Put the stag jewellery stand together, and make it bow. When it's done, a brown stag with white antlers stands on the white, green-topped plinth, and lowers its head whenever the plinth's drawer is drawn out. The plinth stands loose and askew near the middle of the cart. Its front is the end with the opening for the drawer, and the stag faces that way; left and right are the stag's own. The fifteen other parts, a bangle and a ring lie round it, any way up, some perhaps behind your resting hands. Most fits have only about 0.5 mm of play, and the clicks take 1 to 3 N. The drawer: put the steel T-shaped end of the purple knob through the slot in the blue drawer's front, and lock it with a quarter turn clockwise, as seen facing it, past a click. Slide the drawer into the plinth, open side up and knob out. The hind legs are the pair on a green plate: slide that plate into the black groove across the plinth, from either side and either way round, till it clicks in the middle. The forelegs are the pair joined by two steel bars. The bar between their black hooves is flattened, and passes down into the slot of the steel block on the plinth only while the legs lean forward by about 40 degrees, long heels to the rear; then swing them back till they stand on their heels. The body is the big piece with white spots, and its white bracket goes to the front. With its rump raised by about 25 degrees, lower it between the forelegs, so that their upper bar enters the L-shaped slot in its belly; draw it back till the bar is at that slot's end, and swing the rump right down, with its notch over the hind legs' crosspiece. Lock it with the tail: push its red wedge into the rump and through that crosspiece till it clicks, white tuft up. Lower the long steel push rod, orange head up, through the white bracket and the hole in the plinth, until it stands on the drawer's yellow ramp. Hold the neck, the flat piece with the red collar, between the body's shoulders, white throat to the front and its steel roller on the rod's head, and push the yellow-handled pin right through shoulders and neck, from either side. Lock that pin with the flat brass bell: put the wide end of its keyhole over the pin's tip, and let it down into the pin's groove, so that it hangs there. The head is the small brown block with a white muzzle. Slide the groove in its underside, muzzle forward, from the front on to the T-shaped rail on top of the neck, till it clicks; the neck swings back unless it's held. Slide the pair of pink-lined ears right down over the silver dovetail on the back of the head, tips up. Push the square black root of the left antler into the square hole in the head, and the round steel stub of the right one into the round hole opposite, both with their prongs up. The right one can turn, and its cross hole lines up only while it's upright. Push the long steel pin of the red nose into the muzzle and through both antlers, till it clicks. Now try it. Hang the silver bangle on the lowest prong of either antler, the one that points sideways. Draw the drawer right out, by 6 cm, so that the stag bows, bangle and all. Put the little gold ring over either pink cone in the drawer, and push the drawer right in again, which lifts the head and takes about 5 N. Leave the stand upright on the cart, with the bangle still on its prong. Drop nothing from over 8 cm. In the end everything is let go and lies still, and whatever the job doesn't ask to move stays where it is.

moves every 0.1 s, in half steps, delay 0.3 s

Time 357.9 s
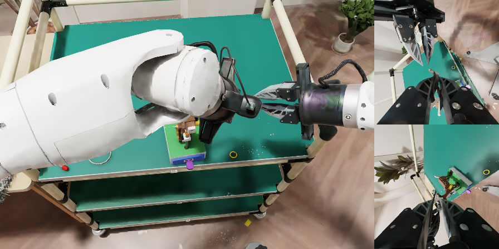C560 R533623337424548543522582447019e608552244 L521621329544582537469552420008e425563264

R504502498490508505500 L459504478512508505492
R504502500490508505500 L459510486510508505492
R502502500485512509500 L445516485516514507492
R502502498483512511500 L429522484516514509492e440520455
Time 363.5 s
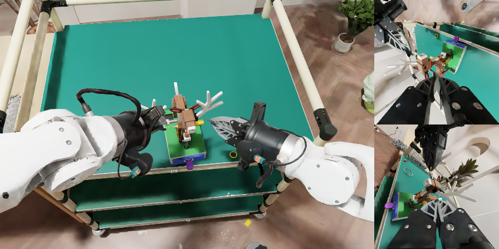C560 R510637333424527559519422560000e610576250 L486636332547567558428567481008e397570245

R494504504473510525500e500520500
R496504506473510525500e500522498
R500502506485508515500
hold
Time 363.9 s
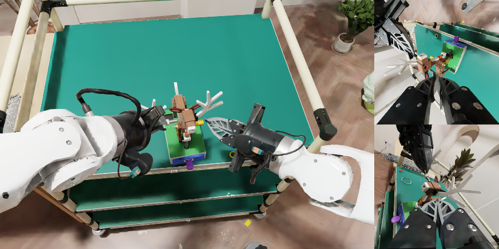C560 R508638333424526560537441572000e609578251 L486636332547567558428567481008e397570245

hold
hold
hold
R498502504502496502500 L504500500
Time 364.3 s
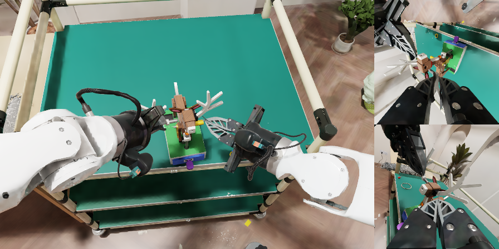C560 R508639334424525560544452576000e609581251 L486636332547567558428567481008e397570245

R494504508502494506500 L508498500500498502492
R493508512502494508500 L508498500502498504492
R491508512 L512498499502500504492
R491508510 L512498499502500506492
R494502506 L508498498
L506496498
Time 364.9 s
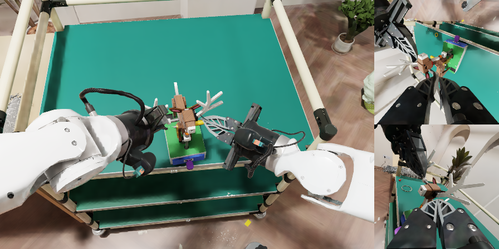C560 R506639335421521558544453577000e607582253 L487636332545567559427566480008e398569246

hold
hold
hold
hold
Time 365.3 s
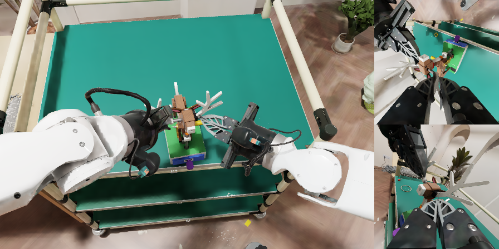C560 R505640336421521558544453577000e606582254 L488636332543568559426564481008e400569248

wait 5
L502500498
L502498498
L506498500
L508500502
L512500505
L512502505
L508502502
hold
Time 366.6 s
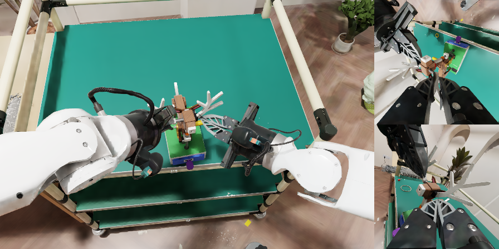C560 R505640336421521558544453577000e606582254 L490635332543568559426564481008e400568248

hold
hold
hold
hold
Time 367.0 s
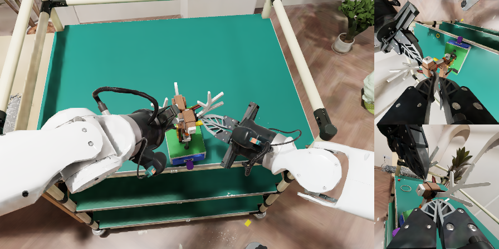C560 R505640336421521558544453577000e606582254 L491635332543568559426564481008e401568249

hold
L506500502500500502492
L512500503
L512500501
L510500503
L510500503
L508500502
L504500500
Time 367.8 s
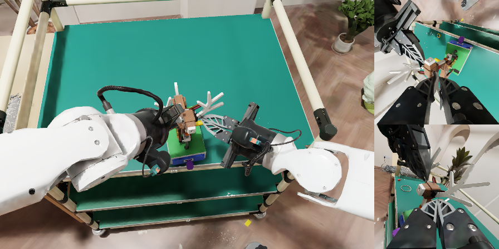C560 R505640336421521558544453577000e606582254 L493635333543568559425564481008e403568251

hold
hold
hold
hold
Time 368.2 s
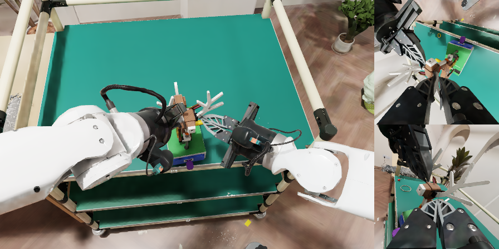C560 R506640336421521558544453577000e606582254 L494636333543568559425564481008e404568252

L502500498502502500514
L502500498502502500513
L502500498500500500510
hold
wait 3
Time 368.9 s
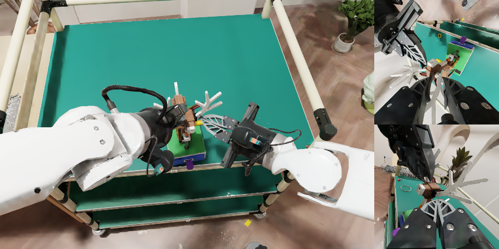C560 R505640336421521558544453577000e606582254 L494635333543568560425564481020e403568251

R513496491 L481486483500500500506
R525492481 L462470464500500500506
R523496489 L469474476
R508500496 L463492488494488506500
L445506487487478513500
L433510488485474515500
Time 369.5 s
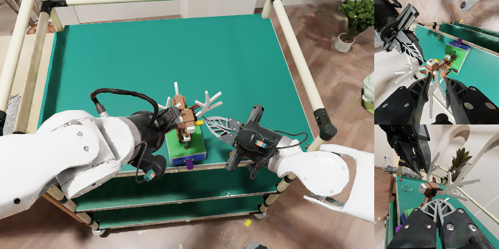C560 R508639334421521558544453577000e608582252 L491632329543568559425564481026e400567247

L430518490483474515500
L458510496491484510500
L456514498491484510507
L440524495487480513507e496508496
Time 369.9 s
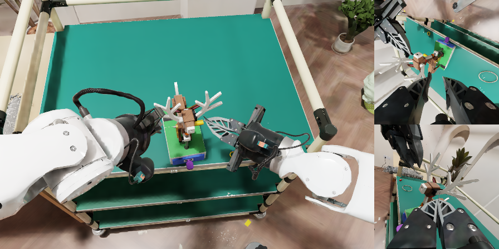C560 R508639334421520557543453577000e609582252 L479634326528577558424554464026e398565245

L448520497489484509500e496510498
L450522499492482508500
L438530497489478511500
L442530495487482511500
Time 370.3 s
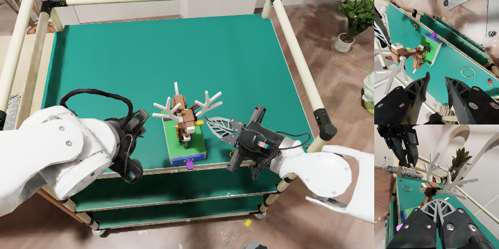C560 R508639334421521558544453577000e609582251 L469638325514583554425545451032e398565245

L444532497487482511509
L438536499489480511509
L442536495489482511505
L442536495487480511500
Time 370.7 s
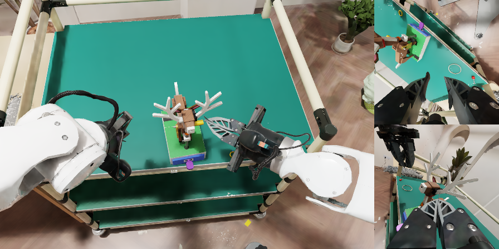C560 R509639334421521558544453577000e609582251 L458643324501587549429535439035e398565245

L440538499487480511500
L444538499489482511500e505520510
L444540497487480511500e509522515
L444542499485478511500
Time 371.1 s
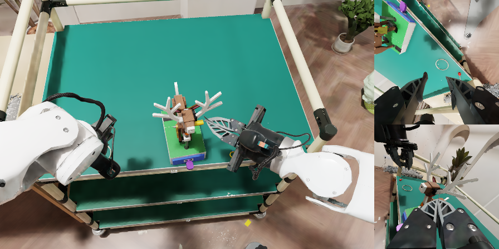C560 R509639334421521558544453577000e609582251 L446650324488590541436525427041e399566246

L454534500489482511500
L452540499489480513500
L452542499487478513500
L460534498487482509500
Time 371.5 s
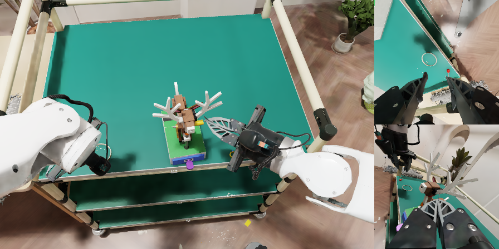C560 R509639334421521558544453577000e609582251 L435657323475592530446513417041e401569249

L470530500494492504500
L474528503
L476528501
L478522501500498502500
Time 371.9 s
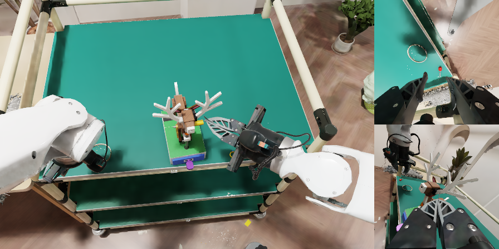C560 R509639334421521558544453577000e609582251 L427664323466592520456503410041e405572253

L482518501
L484514501
L486512501
L486514501498498502500
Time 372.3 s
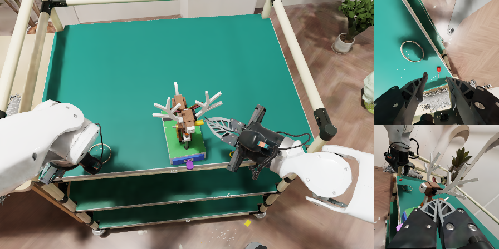C560 R509639334421521558544453577000e609582251 L424669323465592519456502410041e405574253

L484514499
L488512499
L494506500
L496502500
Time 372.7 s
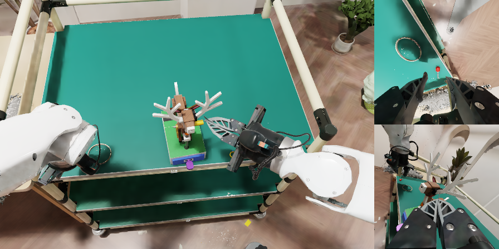C560 R509639334421521558544453577000e609582251 L422671324464592519457502410041e405575253

L496502500
L496502500
L496502500
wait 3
L498520502500498500485
L498536502500498500485
L500534498498498500492
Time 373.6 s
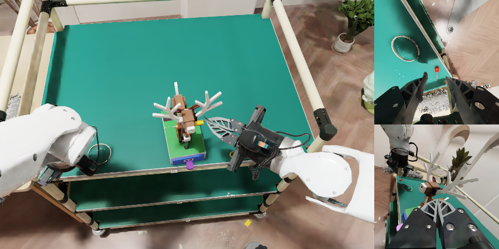C560 R509639334421521558544453577000e609582251 L421672324464592518457501410041e405576254

L498526500
L498522502
L498522500
L500518500
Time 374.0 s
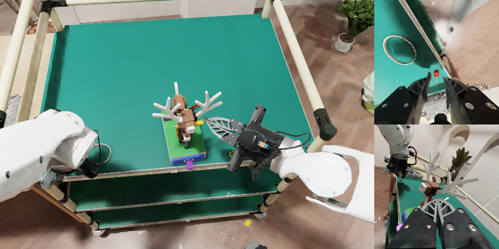C560 R509639334421521558544453577000e609582251 L420678324464591518458501409027e406579255

L500510500
L500510500
L498512502
L498514502
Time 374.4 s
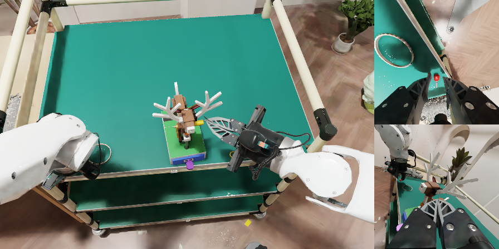C560 R509639334421521558544453577000e609582251 L419682324464592517458501409027e407581255

L498512502
L500508500500500500472
L502504500500500500472
L502500500500500500487
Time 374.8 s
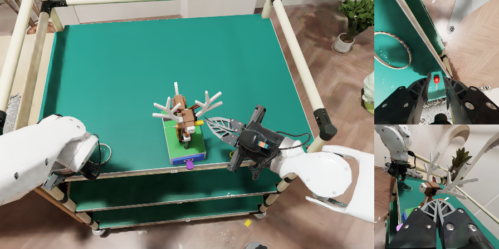C560 R509639334421521558544453577000e609582251 L418684325464592518458501409027e408582256

L502500500500500500488
L502500500498500500488
L502500500498500500488
hold
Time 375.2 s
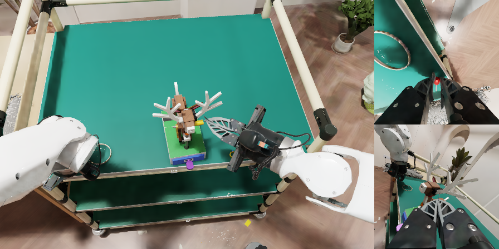C560 R509639334421521558544453577000e609582251 L418684325464591518458501409012e408583256

hold
hold
hold
R513470479514496497514 L504478500502504498490
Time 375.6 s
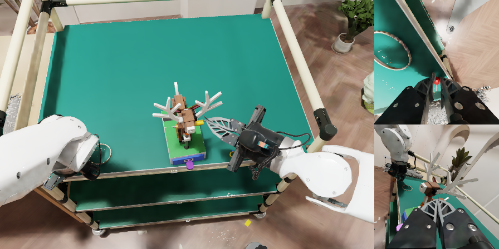C560 R509639334421521558544453577000e609581250 L418684325464592517458500409012e407582256

R526438457528490492506 L506456500506508494490
R526434455532488492507 L524438497513516489490
R520440457532488492500 L547436490517524483490
R514458467528490494512 L561444485517522483490
R509470476524490495509 L559452485513518487490
R505478480520490495505 L559456485511516489490
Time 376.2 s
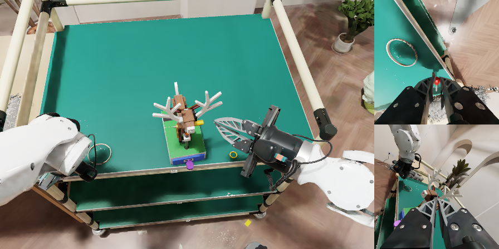C560 R513629326418515555535436568008e615579242 L422677324471592524451507413012e403578251

R505484486520492495510 L561458487513514489490
R501488488522492495509 L563462487511514491490
R501492490520492495505 L563464485511514491490
R500500496520492493509 L563462487511512491490e491504489
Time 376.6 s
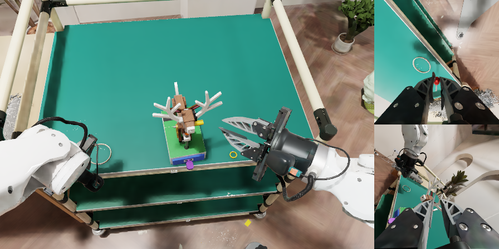C560 R515623321415509551527423558021e617579237 L434668320483592535442519421012e397574245

R498506500520492493509 L565464485508512492490e494506494
R496508500520492495505 L565470483509512490490
R492512504520492495508e491516518 L567472484509512490490
R490518507520492493508e487518523 L567470486508512492490
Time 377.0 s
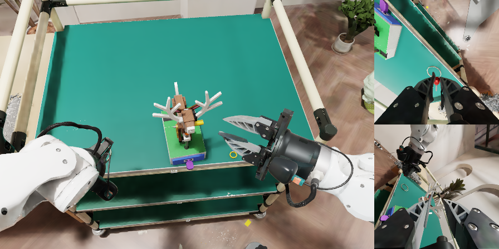C560 R515622320412505547520413546033e617579237 L447661317492590542436528428012e395573243

R487520509520492493500 L567468486508512492490
R485526515520492493500 L569468488511514491490
R483532519520490495500 L571468488511514491490
R483534521520490495500 L569470488508512492490
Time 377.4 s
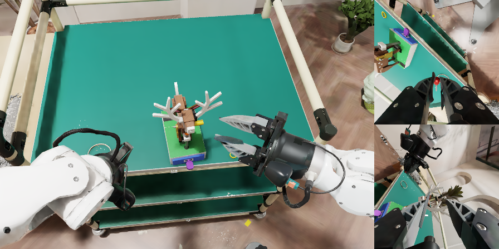C560 R513624320409502542513406533043e615582241 L460656313501588547433535435012e395574243

R481540527520492493500 L571470488508514492490
R478544531520492493500 L573470488511514491490
R478546531520494493500 L571470488511514491490e511512515
R485536525514496495500 L571472488511514491490e511516515
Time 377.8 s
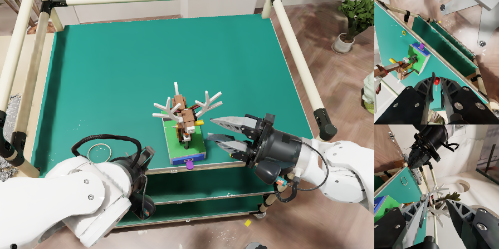C560 R509630324407499536508402518043e610585250 L473650311510585552430543443012e397573246

R489524517508498496500 L571474490511516489490
R493516514506498498500 L571474492511516489490
R496510508 L540484494506510494490
R498504504 L536486498506510492490
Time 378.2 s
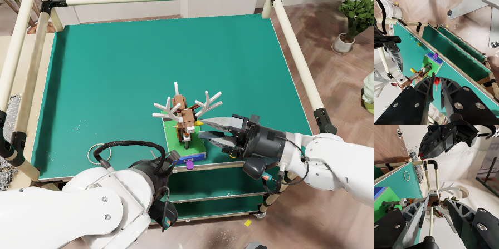C560 R505637328405499532503400506043e603589257 L487645308521580556428551453012e400575249

L540482504509512490490
L540484502509512490490
L532486504508510492490
L526490501506508494490
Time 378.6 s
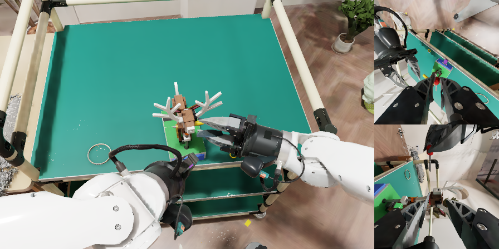C560 R505639330405499531502400504043e601590259 L497641308530576558428558462012e402576251

L520490507506508494490
L513492513506510494490
L507494516506508494490
L503494516506508492490
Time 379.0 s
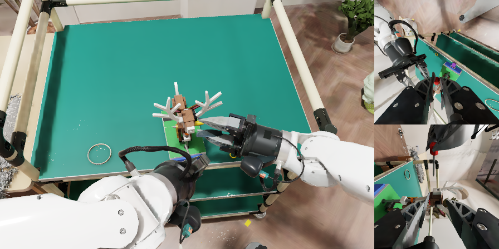C560 R504639330405499531503400504043e601590259 L503639308538571559428563470012e403577251

L505496514506508492490
L501496516506506494490
L499500510
L496500506
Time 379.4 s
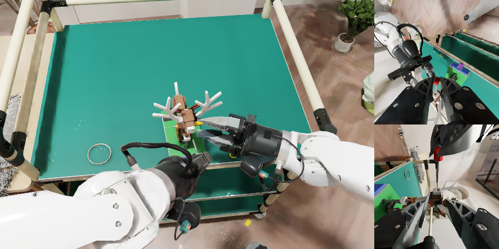C560 R504639330405499531503400504043e601590259 L506638310546567559430568478012e401578250

hold
hold
hold
R492502504 L496500506
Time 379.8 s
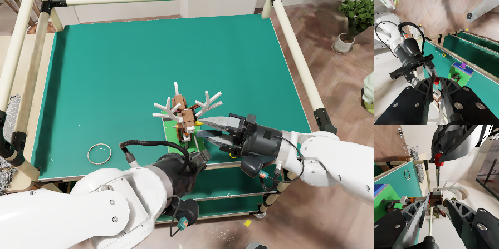C560 R504639330405499531503400504043e600590259 L506638311549565559430569481012e401579250

R484502505 L496500508
R482500505 L495500510
R486500505502500498500 L496500508
R492500504 L498500506
R492498506 L498500504
R488498507 L498500504
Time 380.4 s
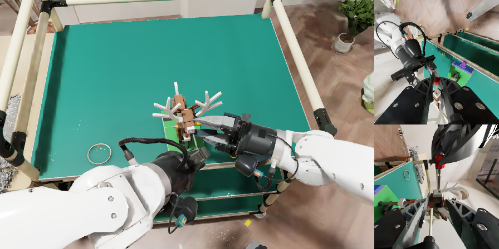C560 R501639330405499531502400504043e599591260 L505638313549565559430569481012e401579250

R486498507 L498500506
R492498504 L498500504
R498500502500502500460
R500500500500502500460
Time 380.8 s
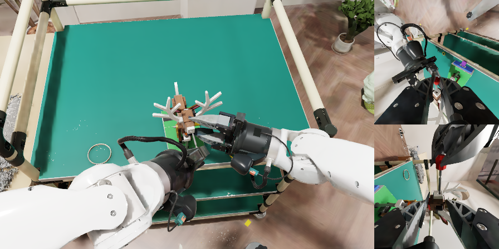C560 R499639331405499530502400504043e598591261 L505638313549564559430569482012e401579249

R500500498500500500469
R502500500500500500469
R502500500500500500469
hold
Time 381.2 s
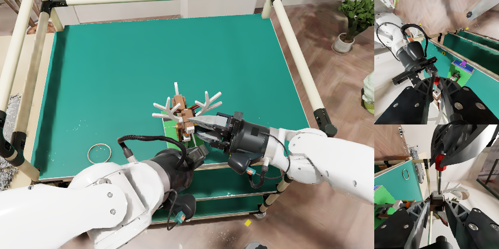C560 R498639332405499531502400504032e597591262 L505638314548564559430569481012e401579249

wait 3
L500498502
L500498502500500498490
L498498506
L498500508
L497498510
L499498512
L499498514
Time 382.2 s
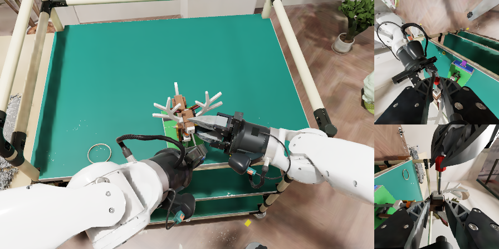C560 R499639332405499531502400504032e597591261 L505638314549564559431570481012e400579249

L497500514
L499500510
L500500506
hold
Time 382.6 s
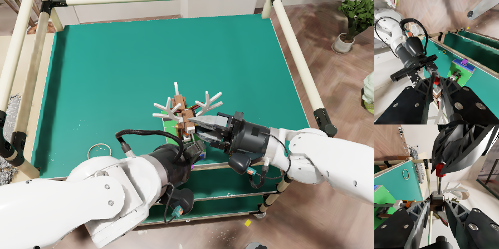C560 R499639332405499531502400504032e597591261 L504638316549564559431570481012e400579249

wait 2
L500500508
L497500514
L497500518
L497500520
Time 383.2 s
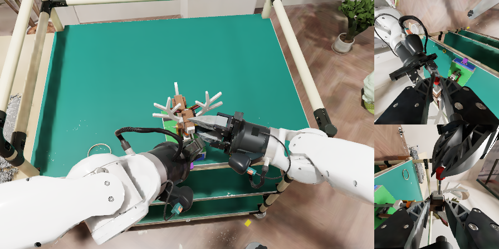C560 R499639332405499531502400504032e597591261 L504638317549564559431570481012e401579250

L497500522
L497500518
L497500514
L497500512
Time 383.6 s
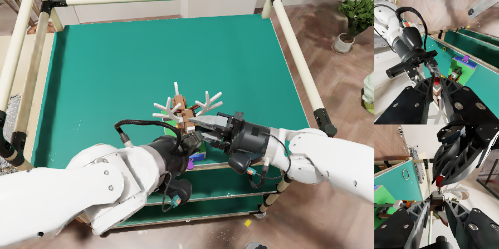C560 R499639332405499531502400504032e597591261 L503638321549564559431570481012e401579250

L497500514
L497500512
L499500510
L499500510
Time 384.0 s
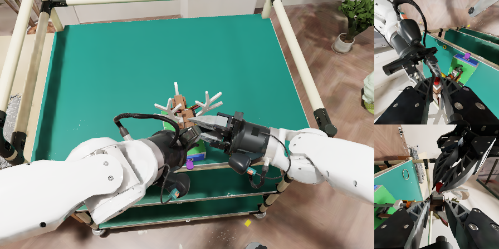C560 R499639332405499531502400504032e597591261 L503638324549564559431570481012e402579251

L500500506
L498500504
hold
hold
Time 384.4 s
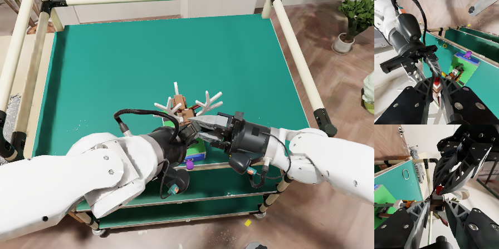C560 R499639332405499531502400504032e597591261 L503638325549564559431570481012e402579251

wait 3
R498500498500500500514 L498500502500498500514
R498500498500500500513 L498500502500498500513
R500500500500500500511 L500500502500500500509
L504500496
L504500496
L504500496
